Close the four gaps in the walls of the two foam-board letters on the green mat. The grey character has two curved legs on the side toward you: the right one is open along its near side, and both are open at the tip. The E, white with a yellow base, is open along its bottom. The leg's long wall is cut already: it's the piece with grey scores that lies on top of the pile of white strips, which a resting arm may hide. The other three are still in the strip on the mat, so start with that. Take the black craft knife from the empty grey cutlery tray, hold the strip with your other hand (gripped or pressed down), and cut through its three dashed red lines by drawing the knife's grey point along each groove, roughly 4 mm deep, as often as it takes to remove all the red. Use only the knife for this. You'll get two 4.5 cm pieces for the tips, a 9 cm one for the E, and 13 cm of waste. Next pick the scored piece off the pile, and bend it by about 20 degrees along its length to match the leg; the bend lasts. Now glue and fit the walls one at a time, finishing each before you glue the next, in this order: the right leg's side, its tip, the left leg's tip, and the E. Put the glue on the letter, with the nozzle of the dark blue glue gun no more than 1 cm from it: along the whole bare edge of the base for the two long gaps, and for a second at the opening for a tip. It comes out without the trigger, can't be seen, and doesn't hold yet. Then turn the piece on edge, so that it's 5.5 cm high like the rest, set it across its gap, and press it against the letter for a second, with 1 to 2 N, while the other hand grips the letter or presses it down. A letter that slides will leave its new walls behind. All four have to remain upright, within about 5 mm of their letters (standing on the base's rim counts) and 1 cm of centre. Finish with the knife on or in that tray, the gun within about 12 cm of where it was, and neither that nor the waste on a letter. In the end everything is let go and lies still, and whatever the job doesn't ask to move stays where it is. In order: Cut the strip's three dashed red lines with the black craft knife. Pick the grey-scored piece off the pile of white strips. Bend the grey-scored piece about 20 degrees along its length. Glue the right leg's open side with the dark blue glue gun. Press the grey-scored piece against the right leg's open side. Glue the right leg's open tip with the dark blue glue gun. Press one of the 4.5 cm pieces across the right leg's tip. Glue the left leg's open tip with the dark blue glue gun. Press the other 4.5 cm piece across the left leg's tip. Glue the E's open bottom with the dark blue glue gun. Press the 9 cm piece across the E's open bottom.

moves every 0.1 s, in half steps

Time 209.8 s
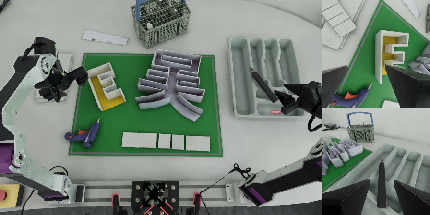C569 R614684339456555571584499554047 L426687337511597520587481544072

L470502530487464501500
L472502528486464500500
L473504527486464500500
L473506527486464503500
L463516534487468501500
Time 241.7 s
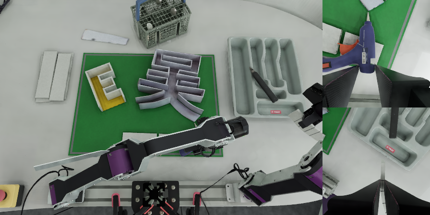C569 R625676306499600500583501555007 L545702288508600501596491526029

L499470504
L497438506
L504416507
L507410507
L504444507
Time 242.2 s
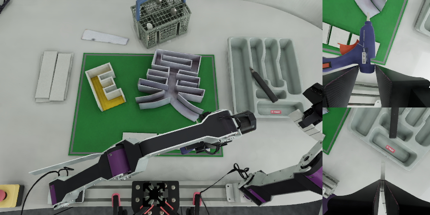C569 R625676306499600500583501555007 L545688288508600501596492526029

L504478507
L500500506
L497504506
L497500506
L499500504
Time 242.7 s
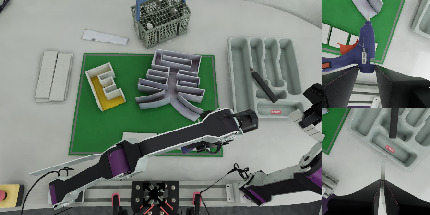C569 R625676306499600500583501555007 L545687288508600502596492526029

hold
hold
hold
L469496503503504500490
L441494503504510501490
L419486501506510503490
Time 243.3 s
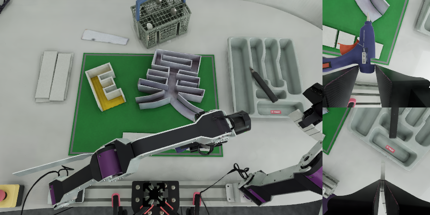C569 R625676306499600500583501555007 L538688288507600504597493521029

L443486503504504501490
L445484501504506499490
L436490501506510500490
L419490504507510501490
L446490503504506499490
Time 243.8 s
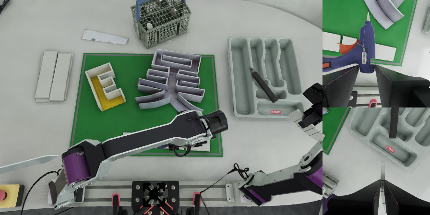C569 R625676306499600500583501555007 L525686288506600507599493514029

L446488500503506500490
L436492501506510500490
L422490504507510501490
L446492503506504500490
L448492501504504499490
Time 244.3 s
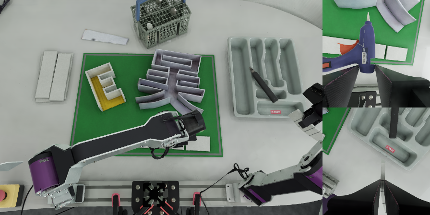C569 R625676306499600500583501555007 L510684289505599511600494507029

L438496503506510500490
L421496503507510501490
L448496501504504499490
L448498501504504499490
L438500503506510500490
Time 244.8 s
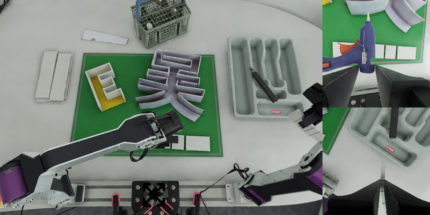C569 R625676306499600500583501555007 L498684289507599515600493499029

L421502503506510503490
L448500501506504500490
L449502503504504499490
L439504504506510500490
L424506503506508500490
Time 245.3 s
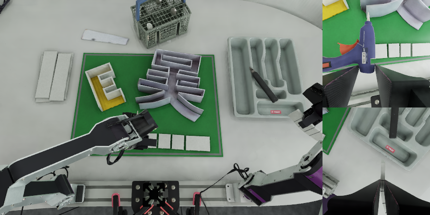C569 R625676306499600500583501555007 L480685290506598518599496489029

L451504501504504499490
L451506501504504499490
L441510503506508500490
L425512501506506500490
L449506500504504499490
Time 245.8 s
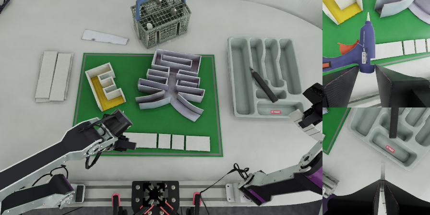C569 R625676306499600500583501555007 L466687290506597522598498482029

L451508501506504497490
L441512503507508499490
L426514500506506500490
L452508500
L452510503506502497490
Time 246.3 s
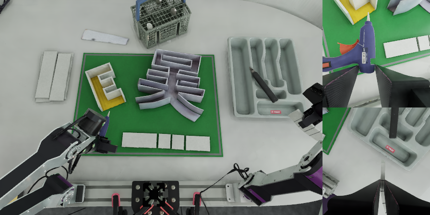C569 R625676306499600500583501555007 L452690290507597525597500475029

L441516503507510499490
L426520500507506499490
L436532501507502499490
L446546503506498500490
L467564499
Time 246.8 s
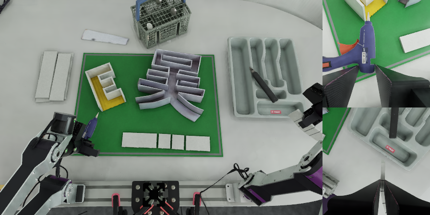C569 R625676306499600500583501555007 L439696291508595530594502467029

L486576497
L499552493
L500538489494502497490
L501530499
L500528500
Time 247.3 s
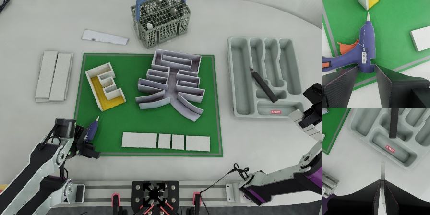C569 R625676306499600500583501555007 L437707291509595531595502468029

L501526496
L503514497497500500516
L503506497499500499516
L501502499499500499513
hold
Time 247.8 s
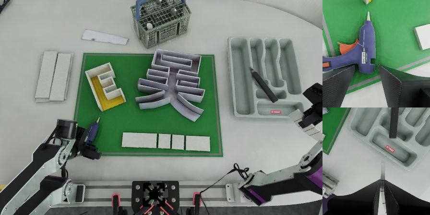C569 R625676306499600500583501555007 L437710291508595530595501469044

hold
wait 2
L500494494
L500486492
L500460494
L499438501
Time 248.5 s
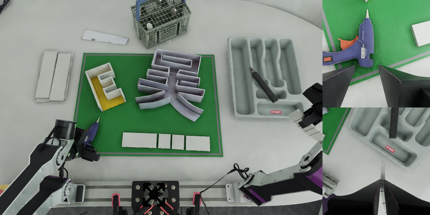C569 R625676306499600500583501555007 L437706288508596527595500469044

L500424508506500500500
L501422510506500500500
L500450508
L500478506
L499496499
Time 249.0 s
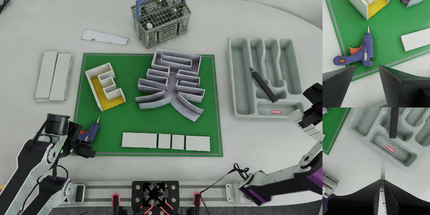C569 R625676306499600500583501555007 L437695290509595530595501469044

hold
hold
R472500506 L517494520497490497460
R442500510500496500493 L534490542494480497460
R426502514500494500493 L542488554493482499471
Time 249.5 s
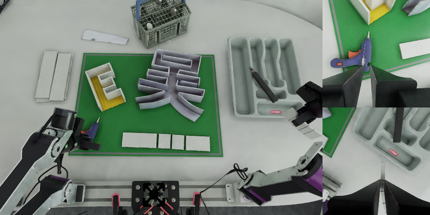C569 R619677307498600500583502556007 L441693294508596528598498479005

R425502513500494500493 L544490552492484497491
R425502513 L545492554492482497500
R426502511501494499493 L544492552492480497500
R426502511501494499493 L545492554492480497500
R425502510 L544490555492480497500
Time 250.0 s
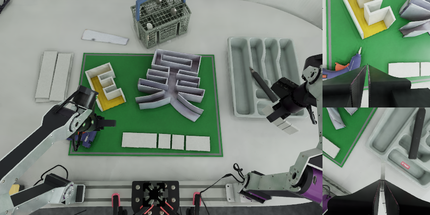C569 R601677311499600500582501558007 L451690307507597524600493499000

R428504510500494500493 L544490555492480497500
R429504511500492500493 L542492554490480499500
R426504511500494500493 L544492555490480499500
R428502513 L542492554493480499500
R428502513500494500493 L545494554493480499500
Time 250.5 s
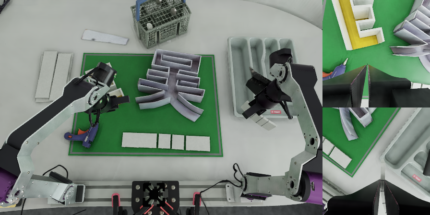C569 R583678314498600500580501560007 L461687320507598519597490520000

R426502514500494500493 L545494554492478497500
R428504513500494500493 L544494552492480497500
R428504516500494500493 L542496551492480497500
R426502514500494500493 L542498551492478497500
R428502516501494499493 L542500548493480496500
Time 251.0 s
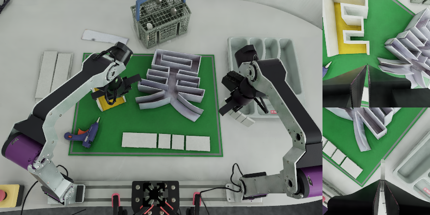C569 R567678316498600499578502562007 L469685331505599515592489539000

R428502516501494499493 L547502552494486497500
R426502517500494500493 L550504558496490499500
R426502517500494500493 L552506561496490499500
R428504516 L552512558496496499500
R428504513500494500493 L554518559
